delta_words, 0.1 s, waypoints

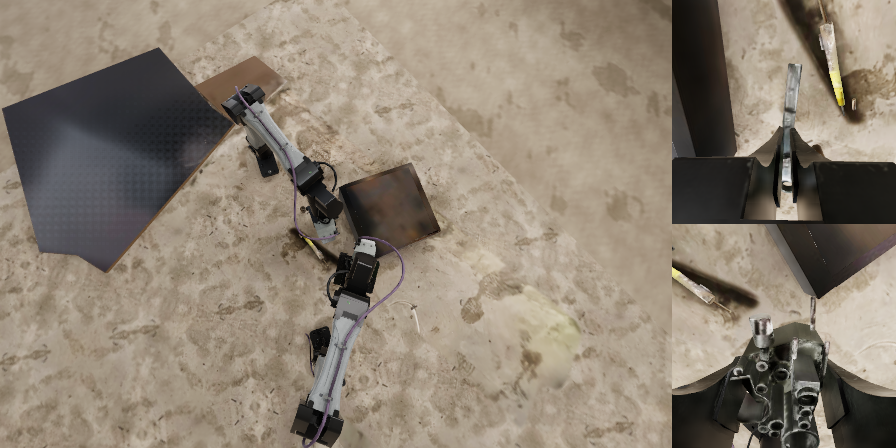R 60 920 35, 11 88 47, 97 -1 -23, 66. L -42 958 218, 17 88 -45, -94 0 -35, 6. Camera 1070, 0 98 21, 100 0 0

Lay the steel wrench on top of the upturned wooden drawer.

R right 36 up 4 away 35 tipaway 1 ccw 2 close 41 L right 5 up 29 away 2 ccw 3 tipleft 1 close 6
